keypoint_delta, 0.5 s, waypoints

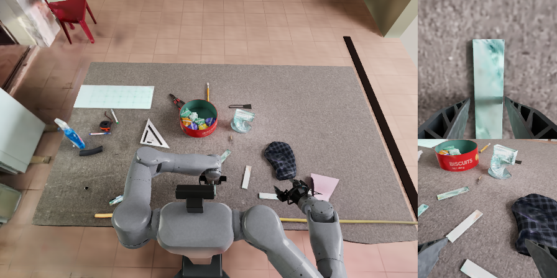R 358 1096 396, -32 59 74, 92 2 39, 82. L 32 1287 455, 0 100 1, 100 0 -2, 36. Camera 1303, 1 86 50, 100 -1 0

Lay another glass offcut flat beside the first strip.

L477459507514500511488500490
